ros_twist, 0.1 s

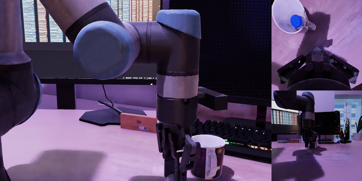R 244 -267 50, 0 0 -100, -67 -74 0, 35. Camera -312 -465 337, 87 44 -21, 45 -89 0

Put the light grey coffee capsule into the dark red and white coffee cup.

twist: {linear: {x: 0.002, y: 0.000, z: 0.018}, angular: {x: 0.00, y: 0.00, z: 0.00}}
gripper: {position: 0.000}
